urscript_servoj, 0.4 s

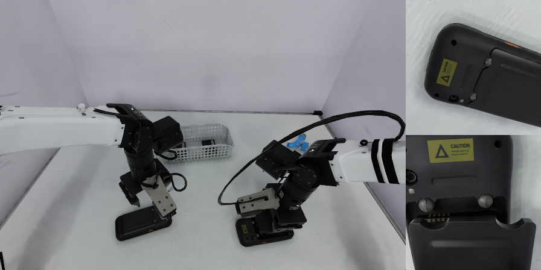R joints 46 93 56 -46 -3 -52, 200 -185 55, 5 12 -99, 99 12 6, 59. L joints -48 108 84 -66 0 92, 236 144 91, 0 1 -100, -65 76 0, 69. Camera -86 4 589, 76 0 -65, 2 -100 2
servoj([0.8023, 1.6192, 0.9698, -0.7946, -0.0516, -0.8992]) # right
rq_move(94) # right
servoj([-0.8357, 1.8785, 1.4578, -1.1458, -0.0018, 1.6072]) # left
rq_move(67) # left

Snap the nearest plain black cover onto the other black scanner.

servoj([0.8097, 1.5933, 0.9241, -0.7336, -0.0754, -0.9171]) # right
rq_move(124) # right
rq_move(68) # left
